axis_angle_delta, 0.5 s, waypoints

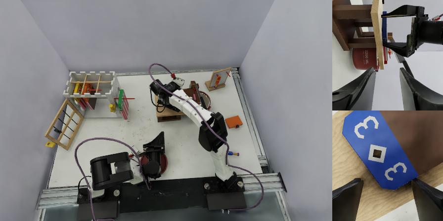R 412 -79 144, 49 -28 -82, -51 -86 0, 71. L 237 -12 144, 100 -1 0, 0 0 100, 34. Camera -99 -21 995, 49 -3 -87, -7 -100 -1

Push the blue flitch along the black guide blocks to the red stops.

right position: 0.3 -2.7 0.0; rotation: -0.20 -0.03 -0.98 1.5; gripper: 7.2
left position: 0.0 0.0 0.0; rotation: 0.99 0.15 0.00 0.1; gripper: 3.4
